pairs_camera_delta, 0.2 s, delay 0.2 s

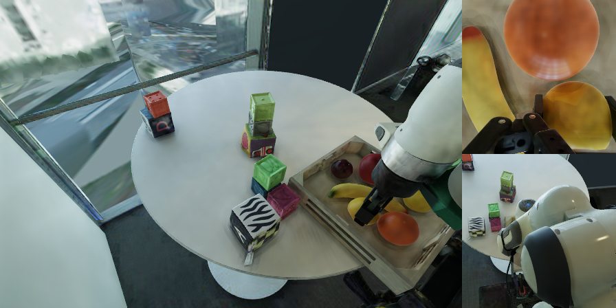R 307 134 504, 1 70 71, -76 47 -45, 54. Camera 505, -1 -69 -72

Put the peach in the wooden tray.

position x=-7 y=+5 z=+6 rotation rx=+0.5 ry=+0.3 rz=+1.0 grip=-40
